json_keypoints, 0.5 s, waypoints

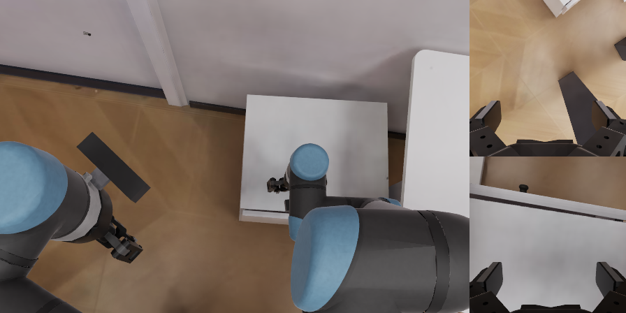R 528 -56 -164, -2 -3 -100, -25 97 -2, 85. L 344 259 342, -2 -1 -100, -55 -83 2, 85. Camera 320 69 989, 23 4 -97, 16 -99 0
{"right": {"points": [531.3, -52.7, -43.8, 541.6, -106.5, -162.7, 515.2, -5.1, -164.7]}, "left": {"points": [346.2, 260.1, 462.4, 314.7, 214.9, 343.6, 372.9, 302.2, 341.3]}}

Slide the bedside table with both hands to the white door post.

{"right": {"points": [553.9, -57.4, -49.7, 567.0, -113.4, -167.3, 529.4, -15.9, -171.4]}, "left": {"points": [359.4, 265.4, 430.8, 330.9, 215.2, 313.2, 378.4, 308.7, 308.6]}}
